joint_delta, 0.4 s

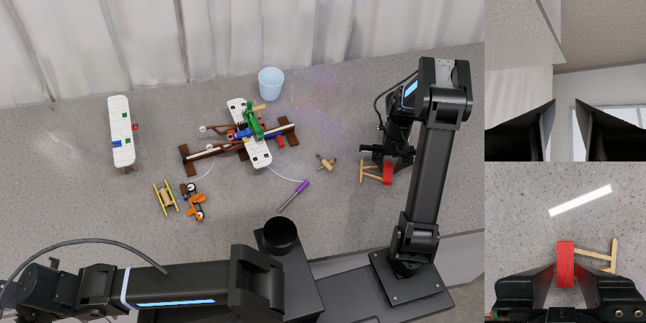R joints -23 131 68 -34 4 3, 285 -390 25, -18 -1 -98, 44 89 -9, 31. L joints 72 43 24 -21 0 0, 84 499 261, 23 72 -65, -95 32 1, 22. Camera -237 174 1146, 50 -14 -85, -28 -96 0

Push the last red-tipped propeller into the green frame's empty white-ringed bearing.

R516423495458486482499 L500500500500500500499
